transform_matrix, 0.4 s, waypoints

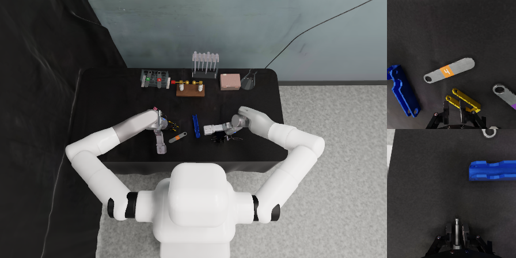R 368 -120 13, -8 42 -90, 98 18 0, 17. L 411 118 49, 17 -30 -94, 0 95 -31, 19. Camera -6 10 1245, 33 -1 -94, 2 -100 1
right matrix: -0.163 0.984 -0.077 0.368 0.890 0.180 0.419 -0.120 0.426 0.000 -0.905 0.013; gripper: 0.017
left matrix: -0.985 0.001 0.173 0.411 -0.052 0.952 -0.302 0.118 -0.165 -0.307 -0.938 0.049; gripper: 0.019

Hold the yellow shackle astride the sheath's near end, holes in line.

right matrix: -0.162 0.984 -0.077 0.368 0.890 0.180 0.418 -0.120 0.425 0.000 -0.905 0.013; gripper: 0.018
left matrix: -0.883 0.452 0.124 0.424 0.422 0.882 -0.210 0.128 -0.205 -0.133 -0.970 0.051; gripper: 0.018
